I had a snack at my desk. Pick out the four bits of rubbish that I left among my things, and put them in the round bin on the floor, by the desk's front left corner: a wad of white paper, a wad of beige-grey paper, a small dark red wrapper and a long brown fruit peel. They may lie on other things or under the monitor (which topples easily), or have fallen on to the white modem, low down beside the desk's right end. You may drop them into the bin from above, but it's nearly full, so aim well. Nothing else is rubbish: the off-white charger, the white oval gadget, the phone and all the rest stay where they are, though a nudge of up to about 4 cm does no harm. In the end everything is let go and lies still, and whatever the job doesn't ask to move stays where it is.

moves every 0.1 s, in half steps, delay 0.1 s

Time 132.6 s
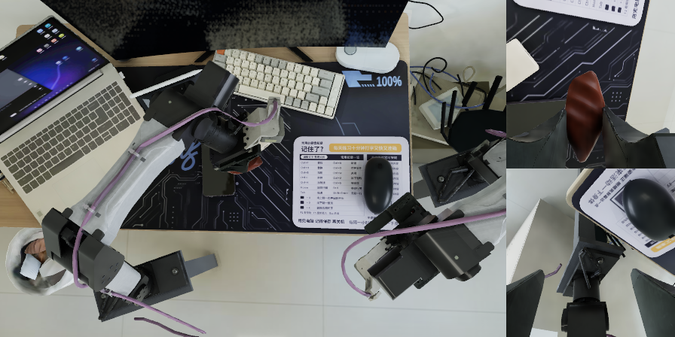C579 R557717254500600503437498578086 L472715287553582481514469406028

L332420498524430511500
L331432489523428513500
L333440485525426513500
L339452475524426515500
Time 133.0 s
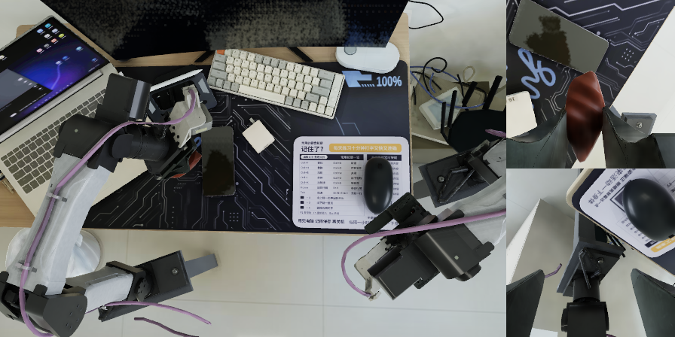C579 R557717254500600503437498578086 L443705286549587507552478417028

L343460468522426516500
L351470460519426518500
L356478458518426520500
L362482453516426521500
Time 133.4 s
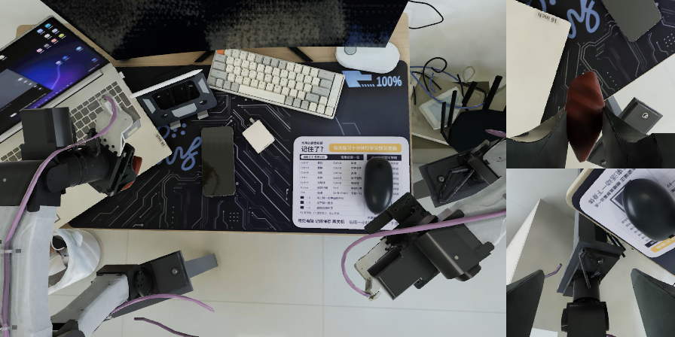C579 R557717254500600503437498578086 L417701282532589532583490445028

L367482451516426521500
L370480452515426523500
L374478454516426525500
L374472456518426528500
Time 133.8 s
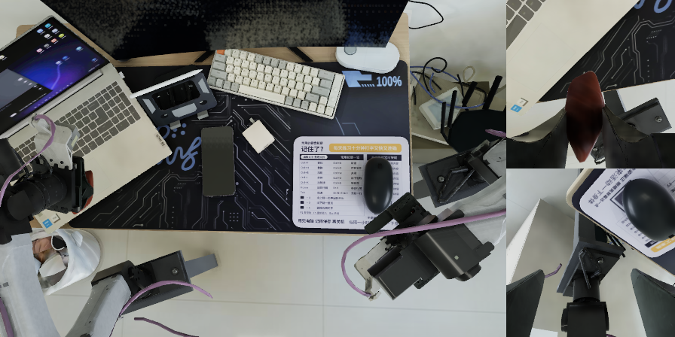C579 R557717254500600503437498578086 L394701275507590543599500484028

L372468453517426530500
L369462450516426531500
L371458446516428531500
L369454439514426533500
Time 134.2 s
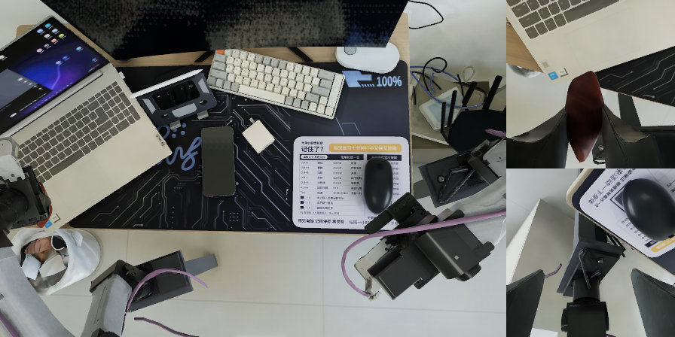C579 R557717254500600503437498578086 L372699268477586545596513525028

L368452435512426532500
L365456431510424531500
L362454428510424531500
L356466428510422531500
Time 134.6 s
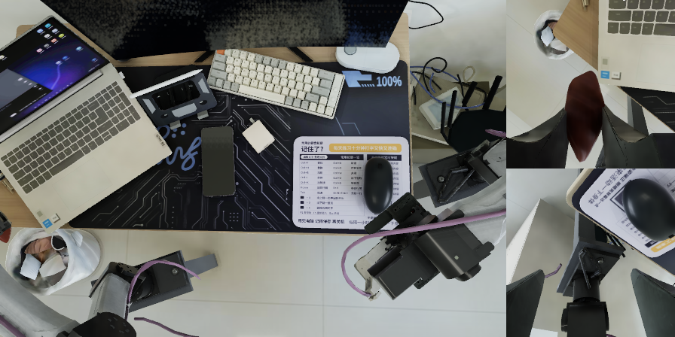C579 R557717254500600503437498578086 L350697259451581532576523561028

L352478427509420529500
L357512437507424522500
L362538445507426515500
L374562460508434514500
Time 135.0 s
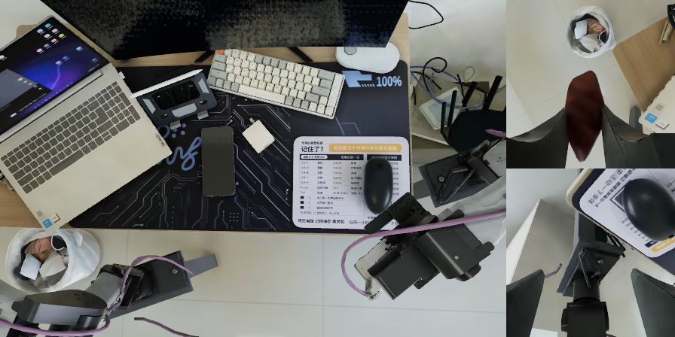C579 R557717254500600503437498578086 L325703249435575510545527585028

L383578470509438510500
L394590476509446510500
L399598478510450508500
L399598478509454510500
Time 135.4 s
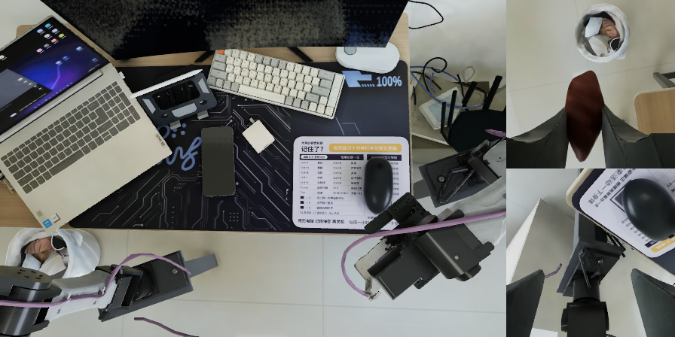C579 R557717254500600503437498578086 L306725246436576492519526595028

L399596478510456512500
L396592477513460517500
L397592473513462517500
L400596465513464517500
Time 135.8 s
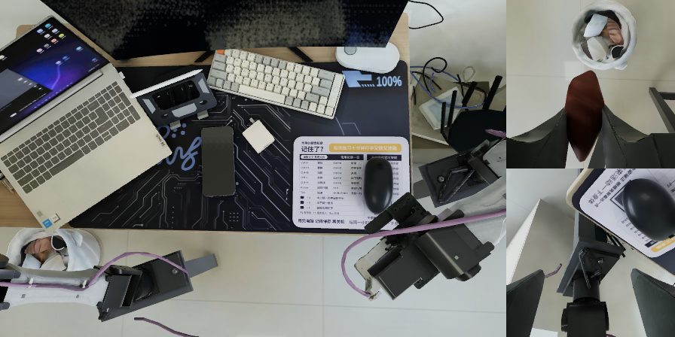C579 R557717254500600503437498578086 L293751243440578482501523597028

L401598462515466518500
L408600455514468520500
L414602451514470520500
L422606446514472520500
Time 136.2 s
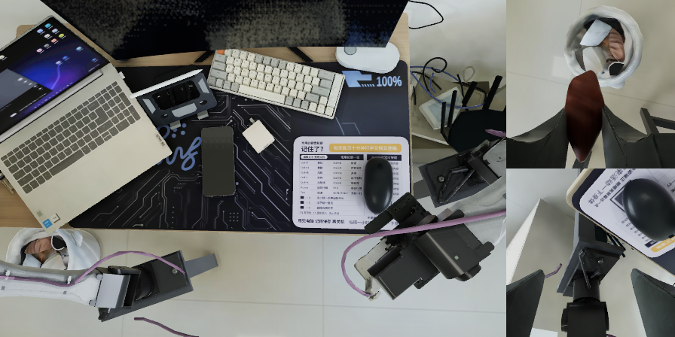C579 R557717254500600503437498578086 L282777236441578477484517597028

L427608443515474518500
L436610442515476518500
L440610442516478521500
L451612442516480521500
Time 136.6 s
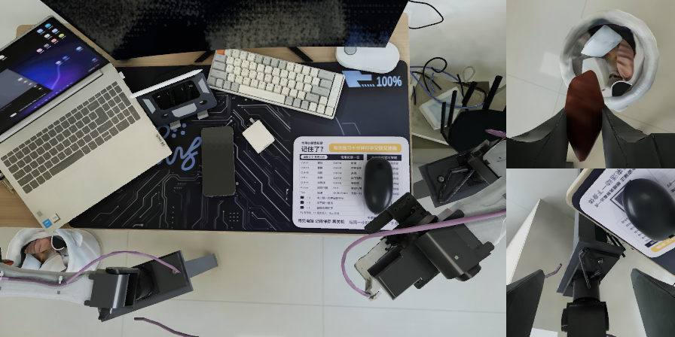C579 R557717254500600503437498578086 L277804226442577472470511595028

L460616441516480521500
L470614442514482520500
L476614444514482520500
L477600451512486519500
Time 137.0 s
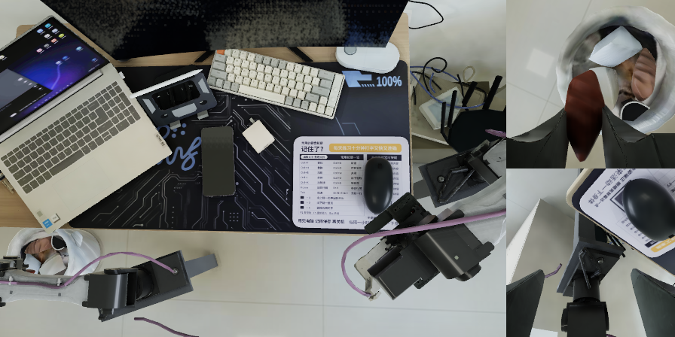C579 R557717254500600503437498578086 L278831215442576471459504591028

L477586458511488521500
L471560468509490521500
L464542476508492520500
L454516485506496519500
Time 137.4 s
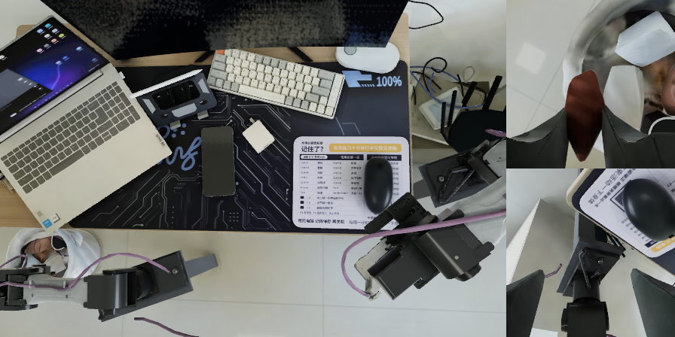C579 R557717254500600503437498578086 L283853208442575470452498588028

L450498490503498516500
L449478494501498513506
L448466496501498513500
L449460494501498513500
